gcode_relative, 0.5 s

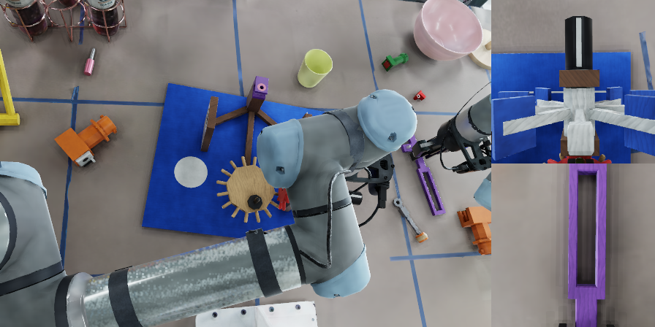R 463 -481 19, 0 -1 -100, -14 99 -1, 39. L 349 -72 159, 2 3 -100, -98 18 -1, 12. Camera 152 199 850, 32 -22 -92, -8 -98 20

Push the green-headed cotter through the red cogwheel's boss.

T1 G91 G1 X-0.1 Y0.1 Z-0.2 A0.0 B0.0 C0.0 S0.4
T2 G91 G1 X0.0 Y-0.6 Z0.5 A-0.2 B0.0 C-0.1 S32.3
